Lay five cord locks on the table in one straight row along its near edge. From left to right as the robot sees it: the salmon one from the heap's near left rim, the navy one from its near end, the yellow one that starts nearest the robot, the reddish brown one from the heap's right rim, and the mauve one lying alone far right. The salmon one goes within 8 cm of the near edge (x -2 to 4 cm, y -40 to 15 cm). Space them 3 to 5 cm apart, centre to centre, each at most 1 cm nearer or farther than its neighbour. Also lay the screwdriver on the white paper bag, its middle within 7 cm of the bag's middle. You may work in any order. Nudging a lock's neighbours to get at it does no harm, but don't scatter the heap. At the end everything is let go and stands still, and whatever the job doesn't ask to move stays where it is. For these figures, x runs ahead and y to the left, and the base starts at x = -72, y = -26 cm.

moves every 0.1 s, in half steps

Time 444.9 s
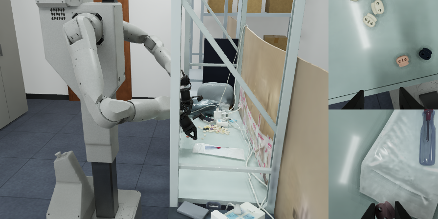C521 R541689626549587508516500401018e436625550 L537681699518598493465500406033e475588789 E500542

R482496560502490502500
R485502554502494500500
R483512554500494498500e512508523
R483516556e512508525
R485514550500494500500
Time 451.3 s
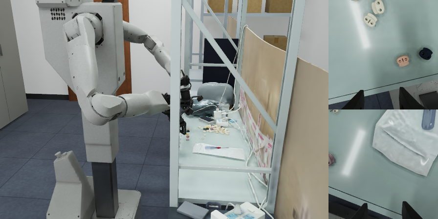C521 R525680625547587513525501403031e430617537 L537681699518598493466500406033e474588789 E500542

hold
hold
hold
hold
hold
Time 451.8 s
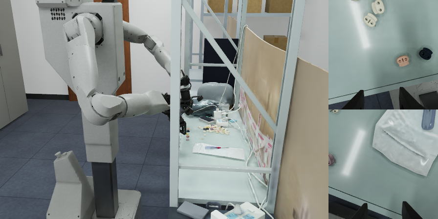C521 R525680625547587513525501403031e430617537 L537681699518598493466500406033e474588789 E500542

done
